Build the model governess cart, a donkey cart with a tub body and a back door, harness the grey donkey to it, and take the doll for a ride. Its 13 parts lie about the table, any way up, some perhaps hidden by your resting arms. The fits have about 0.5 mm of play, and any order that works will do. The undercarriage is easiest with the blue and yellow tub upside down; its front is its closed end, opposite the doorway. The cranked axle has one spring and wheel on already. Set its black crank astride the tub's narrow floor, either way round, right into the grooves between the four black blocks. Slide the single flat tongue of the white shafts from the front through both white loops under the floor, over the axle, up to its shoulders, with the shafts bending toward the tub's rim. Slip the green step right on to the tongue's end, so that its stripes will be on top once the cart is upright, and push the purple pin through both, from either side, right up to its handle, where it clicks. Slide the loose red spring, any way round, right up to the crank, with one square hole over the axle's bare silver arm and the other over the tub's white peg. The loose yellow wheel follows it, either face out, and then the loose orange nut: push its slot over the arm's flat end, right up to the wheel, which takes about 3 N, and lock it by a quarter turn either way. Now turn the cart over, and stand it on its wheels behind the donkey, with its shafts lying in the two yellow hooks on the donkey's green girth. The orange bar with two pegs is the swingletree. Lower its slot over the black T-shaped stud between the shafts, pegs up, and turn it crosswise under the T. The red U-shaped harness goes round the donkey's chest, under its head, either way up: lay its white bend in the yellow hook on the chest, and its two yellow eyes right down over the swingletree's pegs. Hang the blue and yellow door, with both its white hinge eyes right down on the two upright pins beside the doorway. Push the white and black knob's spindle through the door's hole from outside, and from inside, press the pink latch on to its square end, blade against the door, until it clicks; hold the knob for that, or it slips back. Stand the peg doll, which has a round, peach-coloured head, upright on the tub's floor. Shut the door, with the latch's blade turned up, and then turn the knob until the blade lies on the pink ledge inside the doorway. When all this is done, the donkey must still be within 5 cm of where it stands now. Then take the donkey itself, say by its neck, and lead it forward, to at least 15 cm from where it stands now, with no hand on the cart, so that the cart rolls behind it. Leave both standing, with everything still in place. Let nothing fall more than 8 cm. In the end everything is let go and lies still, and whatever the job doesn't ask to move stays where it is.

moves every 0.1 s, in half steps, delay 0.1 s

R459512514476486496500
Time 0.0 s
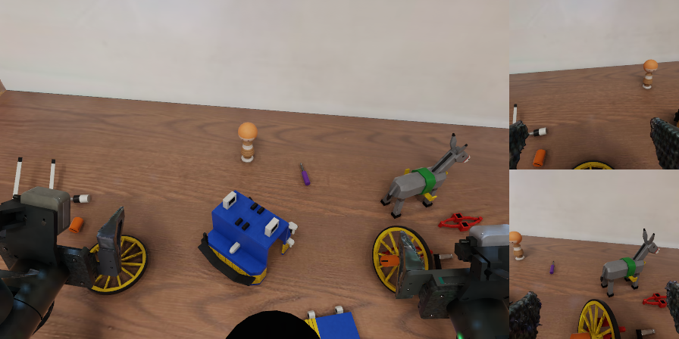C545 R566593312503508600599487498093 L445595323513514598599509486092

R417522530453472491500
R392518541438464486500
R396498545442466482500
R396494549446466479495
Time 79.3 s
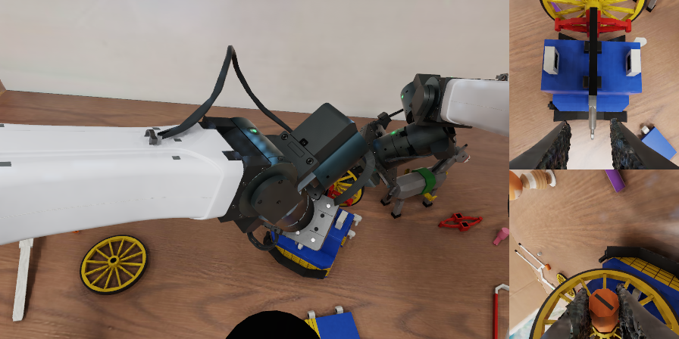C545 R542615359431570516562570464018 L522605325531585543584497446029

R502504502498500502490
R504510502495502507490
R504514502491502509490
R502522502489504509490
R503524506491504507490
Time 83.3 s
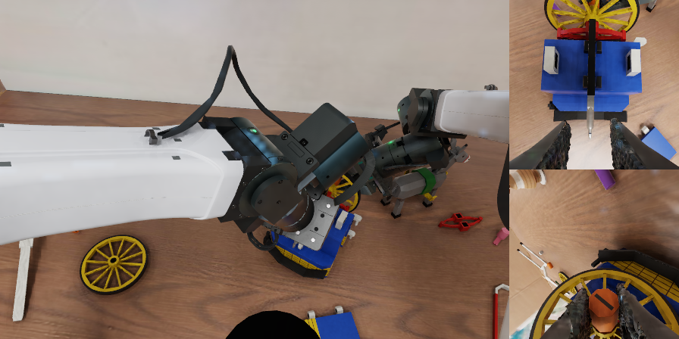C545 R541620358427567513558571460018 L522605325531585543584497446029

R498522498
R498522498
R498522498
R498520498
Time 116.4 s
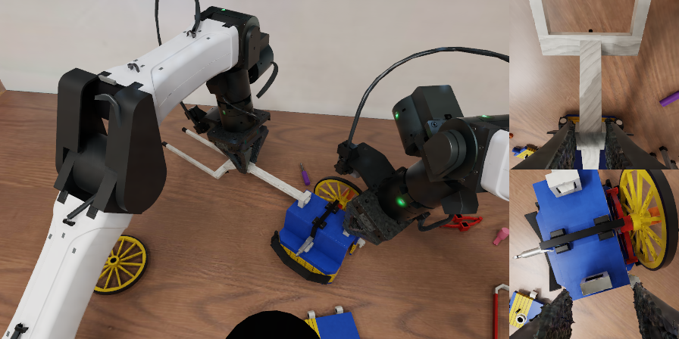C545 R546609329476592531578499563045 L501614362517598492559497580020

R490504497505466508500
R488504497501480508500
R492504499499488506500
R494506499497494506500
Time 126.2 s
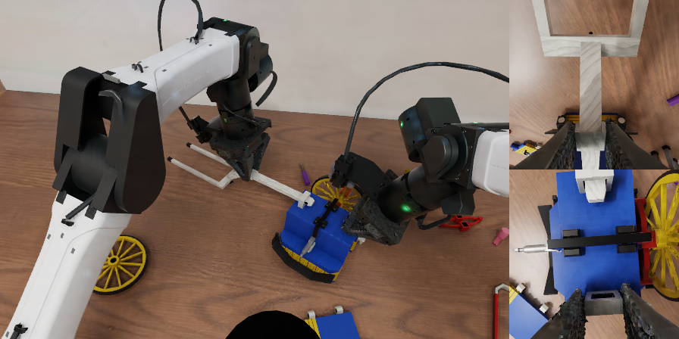C545 R544614331464590526559500581026 L502617360520597487558498581020

L504488500507500505500
L504486500509500505500
L504488500509500505500
L506488497507500507500
L508484495507500505500
L512484495507500505500
L513484493507500505500
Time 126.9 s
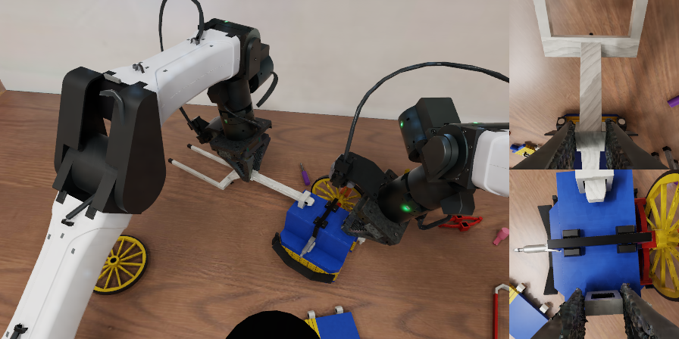C545 R544614331464590526559500581026 L502618360520597488559498581020

L517484490507500505500
L521484488506500503500
L524484483506500503500
L528484481
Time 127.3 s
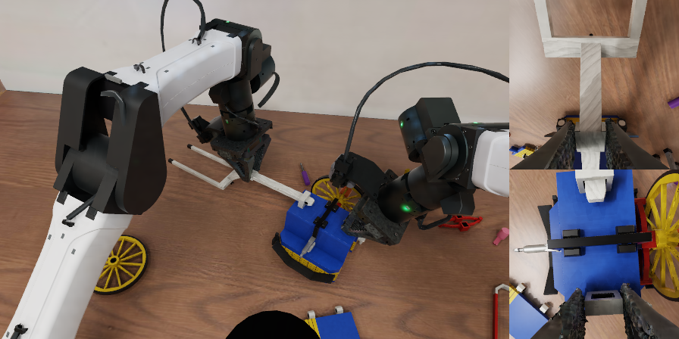C545 R544614331464590526559500581026 L502618360518598489559498581020

L500500500500500500500
L500500500500500500500
hold
L506498497
R500500500500500502506 L506496497502500502500
L506492497505500506500
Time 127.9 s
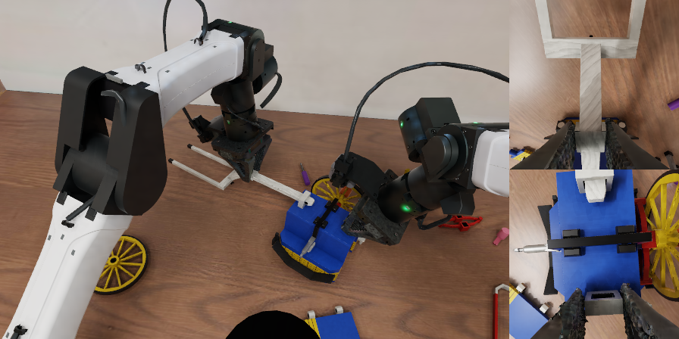C545 R544614331464590526559500581026 L502618360517598490559498581020

L502488500509500509500
L502484500511500511500
R496500498500498500500 L498484498511498511500
R492500497500496500500 L494484497509498509500
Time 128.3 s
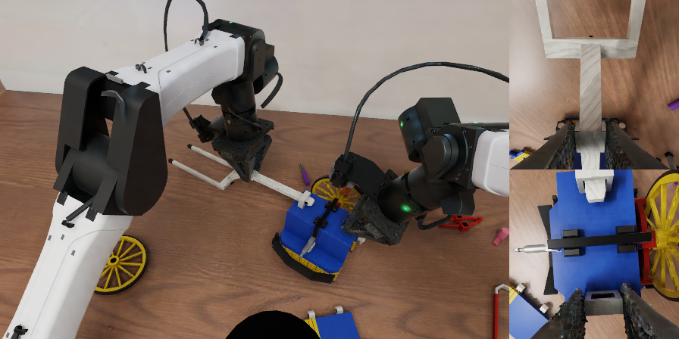C545 R544614331464590526559500581026 L502618360516598491559498581020

R489500495500494500500 L487486491507494507500
R489500493500494500500 L483486488507494507500
R487500491500492500500 L476486482505492508500
R483500490500490502500 L474486481505492508500
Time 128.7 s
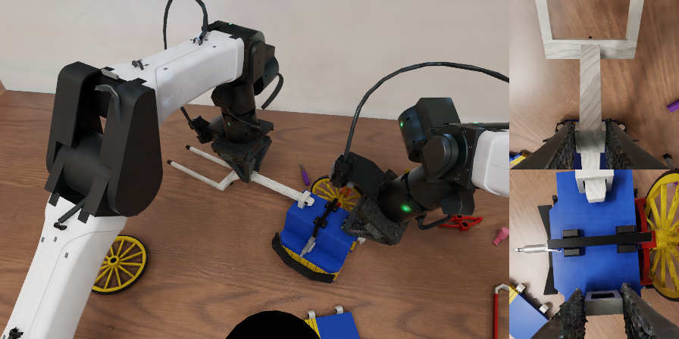C545 R544614331464590526559500581026 L502618360515599493558497582020

R481500488500488502500 L470486479503490508500
R479500486500486502500 L470486477503490506500
R477502486500486502500 L469488473501492506500
R476502484498486502500 L471488471501494506500
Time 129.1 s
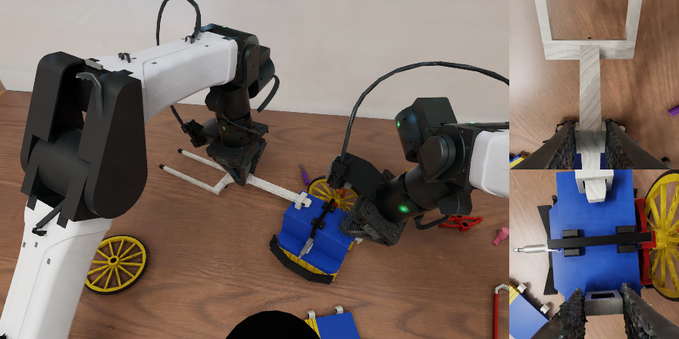C545 R543614331464590525557500582026 L500618358515599495554496584020

R480502486498488502500 L478488478500496504500
R483500488500488502500 L480488480500496504500
R483500488500488502500 L480488480
R483500488498488502500 L480488480500496504500
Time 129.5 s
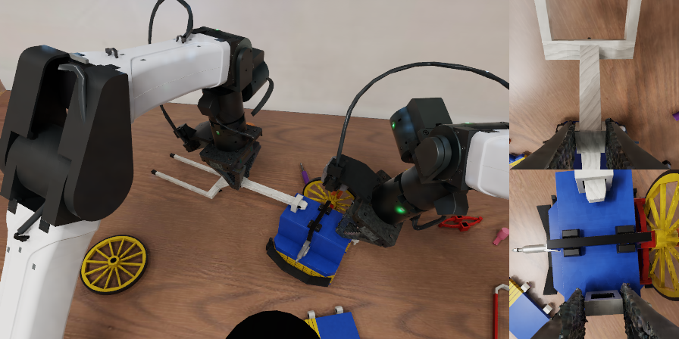C545 R541614330463590524554500584026 L497618356514599496551496586020

R482502486498488502500 L480488478
R480500486500488502500 L480488478500496504500
R482500486498488502500 L480488480
R483502488498490502500 L482488482
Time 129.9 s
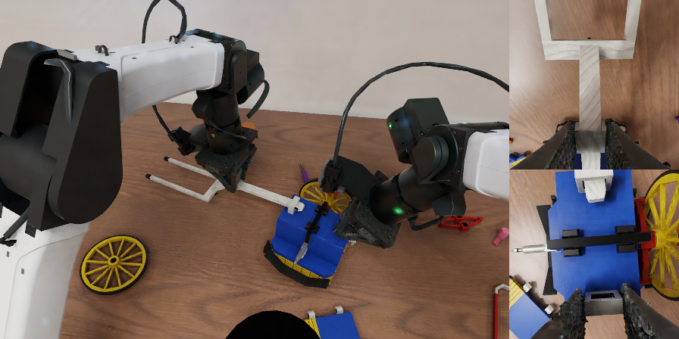C545 R540614329463590523552499585026 L495618354514599496548496587020

R487500489498490502500 L486488485
R487502489498492502500 L487488487
R489500491500492502500 L489488489
R489500491498492502500 L489488489
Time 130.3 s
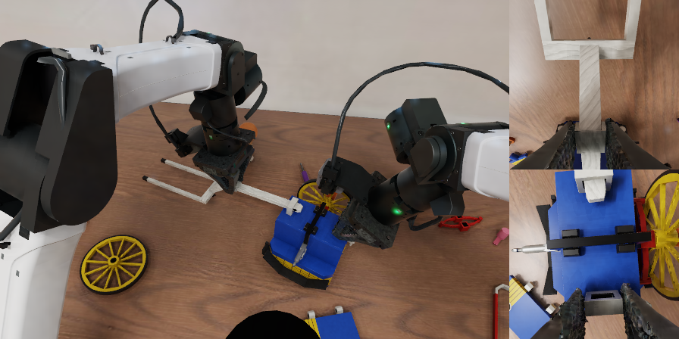C545 R539614329463590523551499586026 L494618353514599496548497588020

R489500489498492502500 L489488491
R489500491498492502500 L491488491
R491500493500494502500 L491488493
R491500495 L493490495
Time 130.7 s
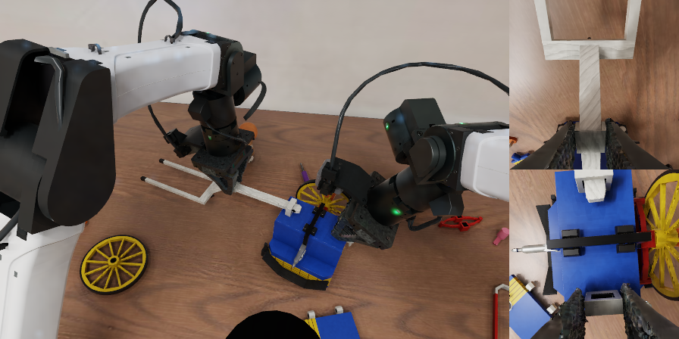C545 R539614329463590522550499587026 L494617352513599496548497588020

R495500494 L498490498
R498500496 L500492500
L502494502
L502494504
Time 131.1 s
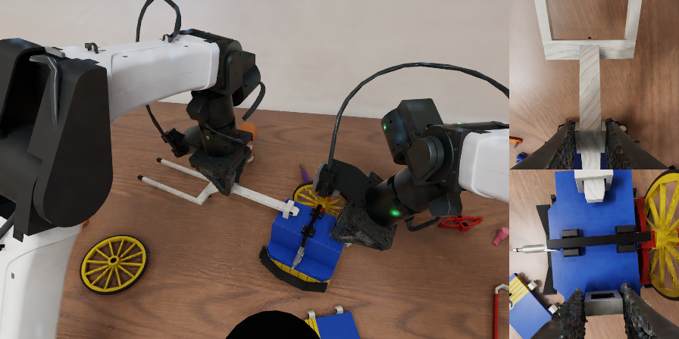C545 R538614328462590521548499588026 L493617351512599495549498587020

L502494504
L502494504
L502494504
L502494504
L502494504
L502494502
L502496504
L502498502
L502498502
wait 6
L504498498500498502500
L507496491500498504500
L505496491
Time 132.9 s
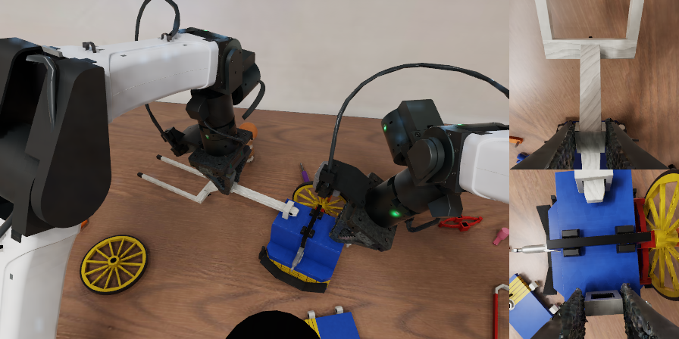C545 R538614328462590521548499588026 L493616351512599496548498587020

L505496493
L507498493
L509500491
L511500491
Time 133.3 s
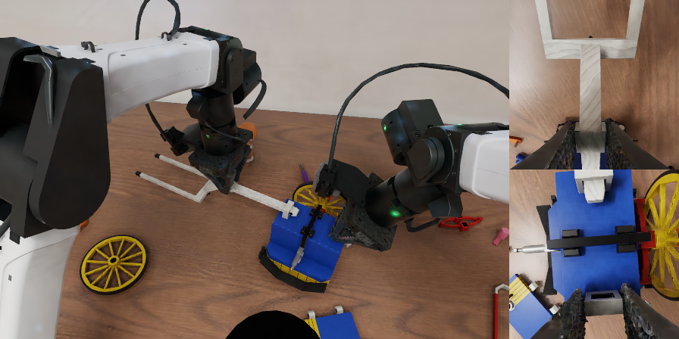C545 R538614328462590521548500588026 L493616351511599497548498588020

L513500491
L515500490
L517500490
L517500490
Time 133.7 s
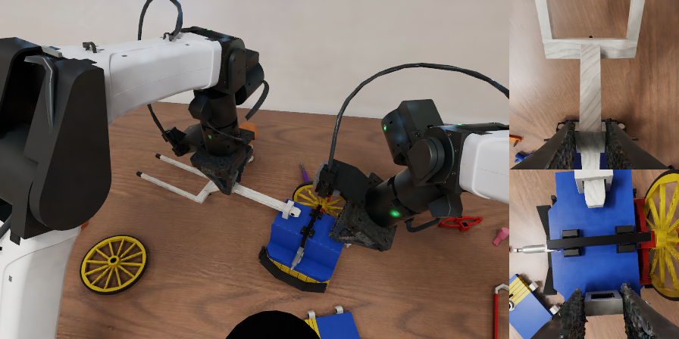C545 R538614328462590521548500588026 L493616351511599497547498588020

L519500490
L521502488
L523500488
L525502487
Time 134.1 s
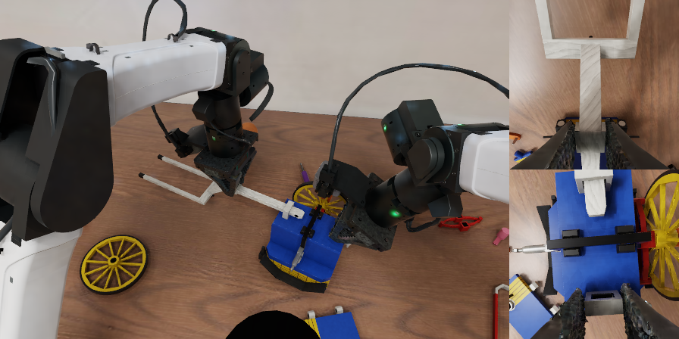C545 R538614328462590521548500588026 L495616350510599497547498588020

L525502487
L525502487
L527502487
L527502487
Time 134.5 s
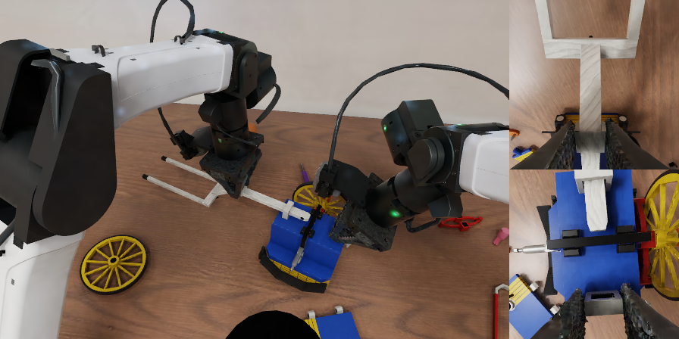C545 R538614328461590521548500588026 L497615349510599497547498588020

L521504490
L521504490
L523506488
L523506490
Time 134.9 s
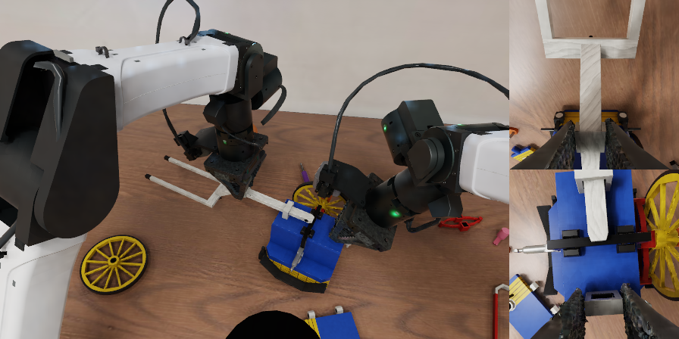C545 R538614328461590521548500588026 L499615348510600498547497588020

L525506487
L529506485
L534504482
L536506482
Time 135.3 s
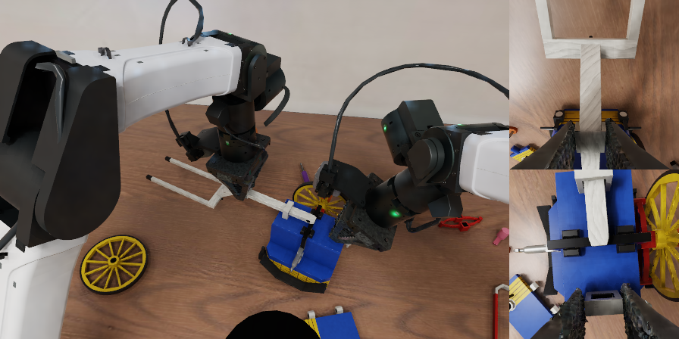C545 R538614328461590521548500588026 L499615347509600498547497588020

L540506480
L544506478496504496500
L544506478495504494500
L544506478495504494500
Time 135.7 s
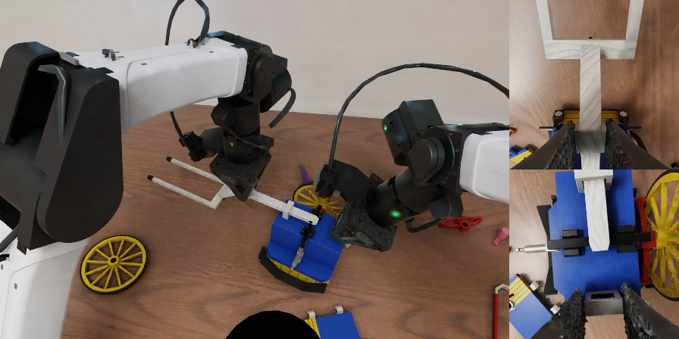C545 R538614328461590521548500588026 L500615347507600500547497588020

L544508478493504495500
L544508478493504495500
L544508478493504493500
L544510478493504493500
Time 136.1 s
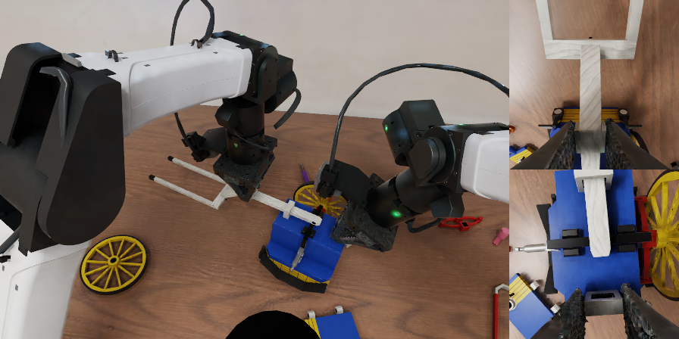C545 R538614328461590521548500587026 L502615346506600501546497589020

L542510478491506493500
L540510478491506493500
L540510480491506493500
L540510480491506491500
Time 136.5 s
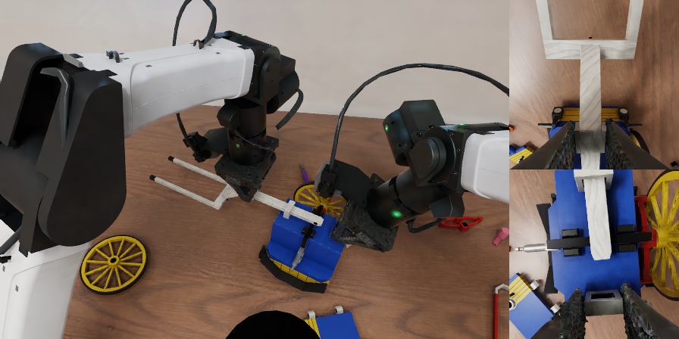C545 R538614328461590521549500587026 L502614346506600501546497589020

R498502504 L540512480491506491500
R498502504 L500500500500500500500
R496502504 L500500500500500500500
R498502504 L492500505
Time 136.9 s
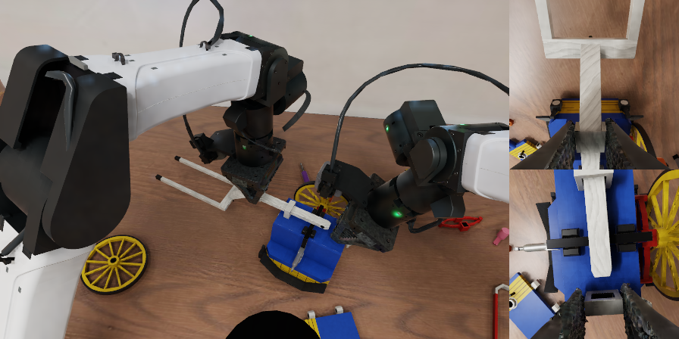C545 R538614327461590521549501587026 L505614345507600500547496588020

R498502504 L492502505
R498502504 L489506507500498500500
R498502504 L485510510498500498500
R498502504 L485510510
R498502504 L483512510496500496500
R498502504 L483516510494500497500
R498502504 L483516510494500499500
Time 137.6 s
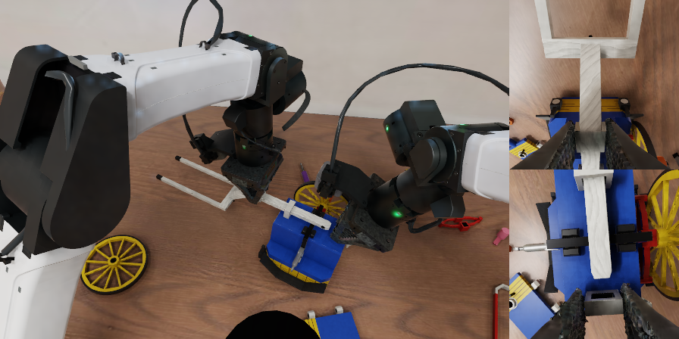C545 R538614328461590521549501587026 L505614345509600500548496588020

L485516508
L487514507
L488514505496500500500
L492514505
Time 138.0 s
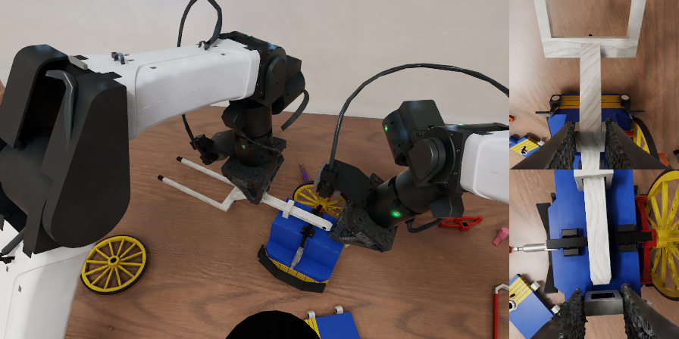C545 R538614328461590521548501587026 L506614344510599498548497588020

L494512503
L498512502
L500512500
L502512500
L500512500
L502512500
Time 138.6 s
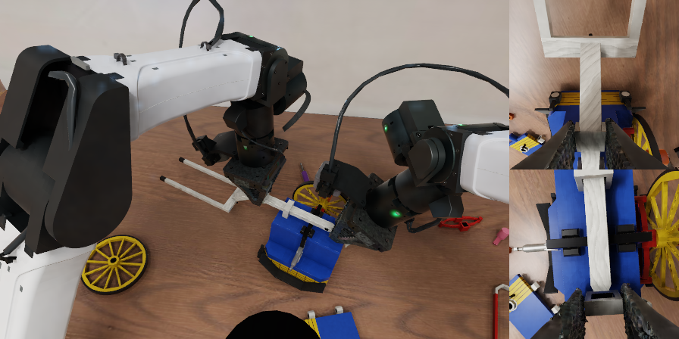C545 R538614328461590521548501588026 L507614344511599498549497587020

L502512498
L502512498
L500512500
L500512500
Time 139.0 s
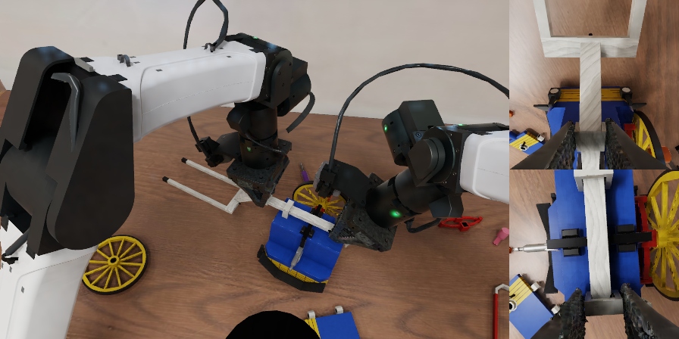C545 R538614328461590521548500588026 L508614343511599498549497587020

L502512500
L504512500
L506512497
L510512495
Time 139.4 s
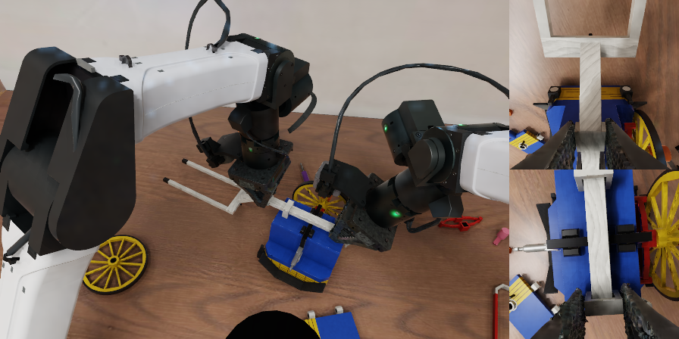C545 R538614328461590521548500588026 L509614343511599497548497588020

L511512493
L513510493
L506510495
L504510500
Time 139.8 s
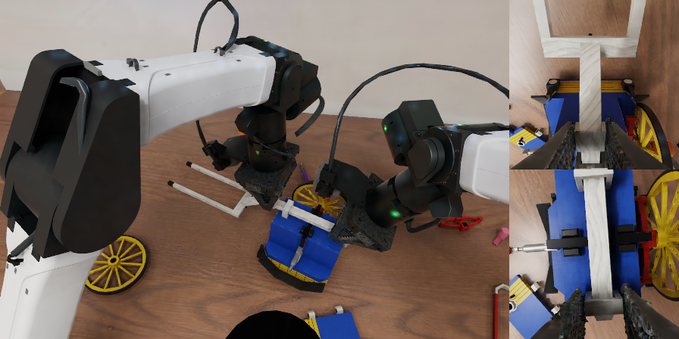C545 R537614328461590521548500588026 L511614341511599497548497588020

L504510500
L504510500
L504510500
L502510500
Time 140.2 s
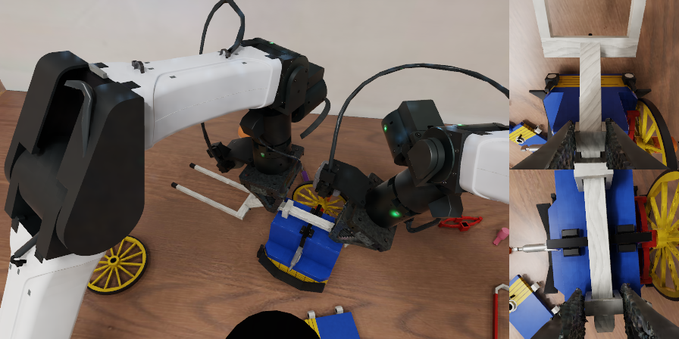C545 R537614328461590521548500588026 L513615340511599497548497588020

L502510500
L502510500
L502510500
L502510500
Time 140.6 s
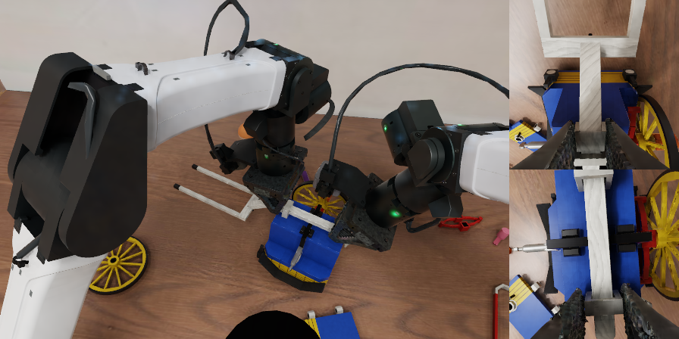C545 R537614328461589521548500588026 L514615340511599497548497588020

L502510500
R504502500 L502510502
L502510502
L502510500
R504502500 L502510500
L500510500
L500510500
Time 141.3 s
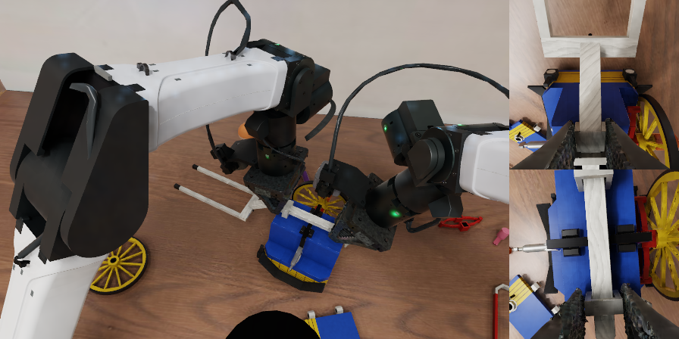C545 R537614328461589521548500588026 L514615340511599497548497588020

L500510498
R504502502 L500510500
L500508498
L500508498
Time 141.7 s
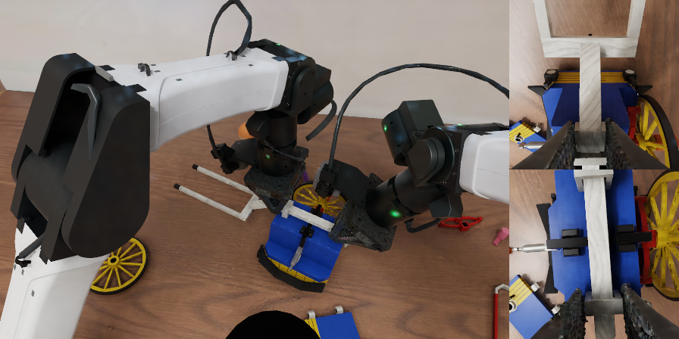C545 R537614328461589521548500588026 L514615340510599498548497588020

L500510498
R504502500500500498518 L494504503500500500490
R504502500500500498518 L491502507500498500490
R504498500500500498510 L487500509500498500519
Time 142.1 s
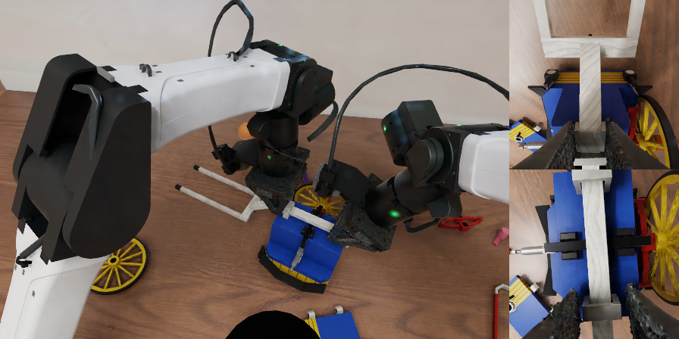C545 R537615328461590521548501588038 L515615339511599497549497587020

R504496500 L480500516502494502519
R510484499 L478498518504494502512
R518472496 L474500521504494504500
R529438493 L470488521505494506500
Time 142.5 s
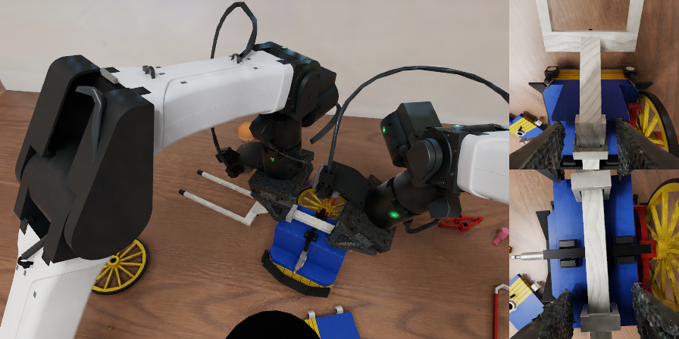C545 R537615327461590519548502588042 L517615338513599495549498587038

R539406492506502499500 L468476521505494506500
R531410509516500500500 L466442522507496505500
R514430523522498502500 L462416522506496503500
R503460514514496501500 L423442518510498503500
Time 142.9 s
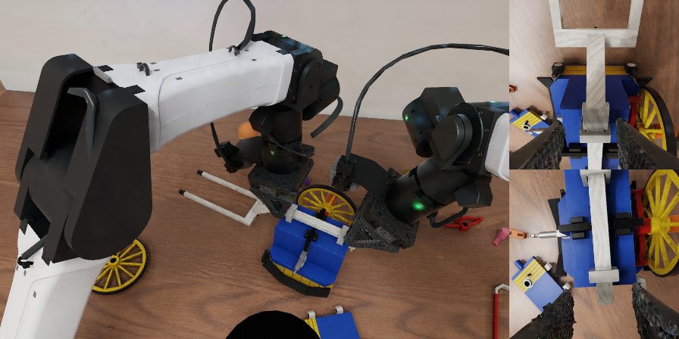C545 R542608324462591517549504587043 L516609337512599494549499587038

R503470510510498501500 L383480512512500503500
R503470512510500501500 L339506498511500509500
R503470512510500501500 L324506491513502509500
R503472510508500501500 L324508486513504511500
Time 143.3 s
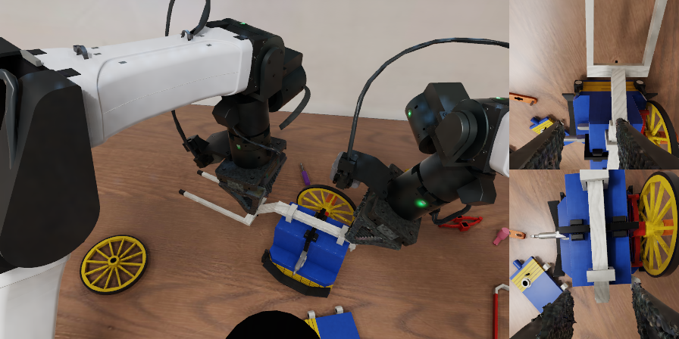C545 R542606325462591518548503588043 L502608335513599496549498587038

R501480506506500501500 L323514484513506513500
R500490504 L323518482511508513505
L325522479512510515505
L325522475510512515500
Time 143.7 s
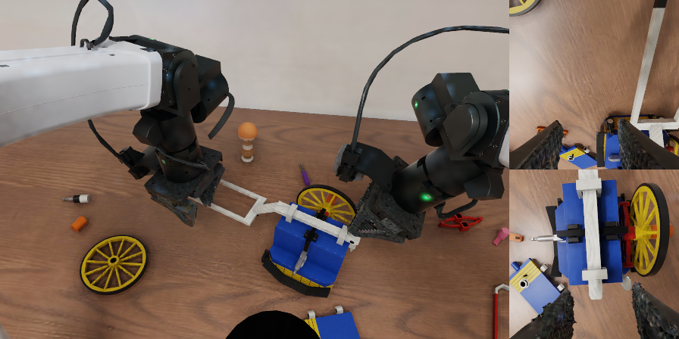C545 R543603326462590521548500588043 L478611332512599499550495587041

L326522473510512515500
L326524471508514515500
L328524467506514518500
L331526463504516518500
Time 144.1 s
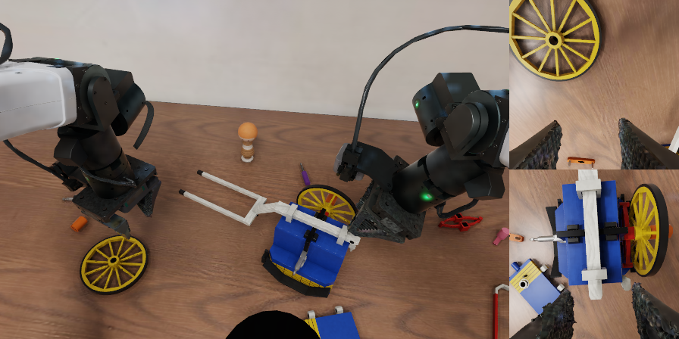C545 R543603326462590521548500588043 L454614329511599501551493586042

L331526461504516518500
L333526456502518516505
L334526452500518516505
L336526450498520516500
